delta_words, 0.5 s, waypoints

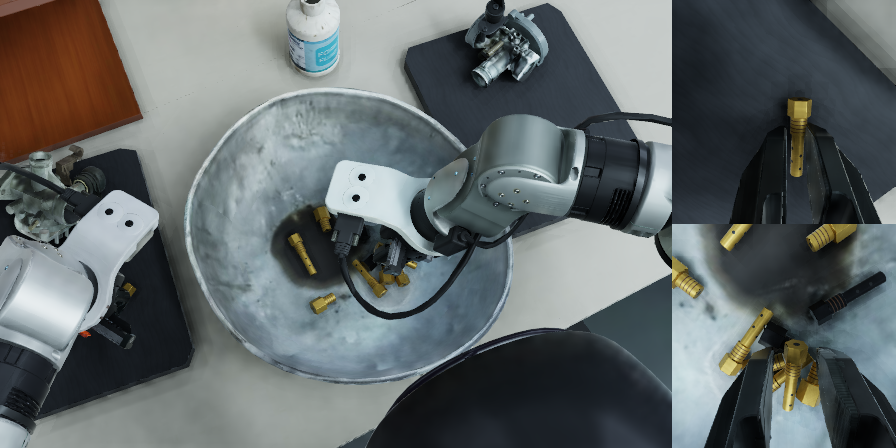R 47 663 238, -37 92 8, 26 2 97, 23. L -203 657 186, 5 98 20, 85 6 -52, 8. Camera 690, 0 93 37, 100 0 0

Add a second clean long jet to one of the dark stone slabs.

R down 1 tipaway 0 close 23 L left 2 down 2 away 1 tipleft 1 open 17
